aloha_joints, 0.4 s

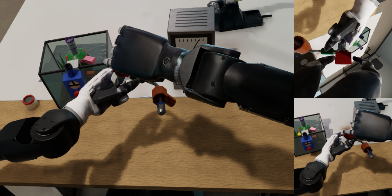R joints -71 -47 56 -28 -39 -1 17, 411 -1 295, 41 52 -75, -8 84 54, 37, tips -19 73 181, -21 133 190, -26 87 129, -44 91 126, -64 96 121. L joints -49 30 -58 -27 -68 17 64, 439 -14 243, 23 -95 22, 97 20 -15, 17, tips 10 99 157, 9 149 162, 19 114 109, 37 109 105, 54 114 103. Camera 12 -189 710, 60 23 -76, 19 -97 -14
[-0.848, 0.525, -1.017, -0.477, -1.186, 0.289, 1.114, 0.22, 0.010, 0.099, 0.157, 0.009, 0.149, 0.162, 0.019, 0.114, 0.109, 0.037, 0.109, 0.105, 0.054, 0.114, 0.103, -1.231, -0.821, 0.975, -0.481, -0.682, -0.019, 0.298, 0.44, -0.019, 0.073, 0.181, -0.021, 0.133, 0.190, -0.026, 0.087, 0.129, -0.044, 0.091, 0.126, -0.064, 0.096, 0.121]

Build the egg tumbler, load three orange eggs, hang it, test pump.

[-0.848, 0.525, -1.017, -0.477, -1.186, 0.289, 1.114, 0.00, 0.010, 0.099, 0.157, 0.009, 0.149, 0.162, 0.019, 0.114, 0.109, 0.036, 0.109, 0.105, 0.054, 0.114, 0.103, -1.270, -0.876, 0.934, -0.525, -0.602, -0.018, 0.329, 0.50, -0.019, 0.073, 0.181, -0.021, 0.133, 0.190, -0.026, 0.087, 0.129, -0.044, 0.091, 0.126, -0.064, 0.096, 0.121]
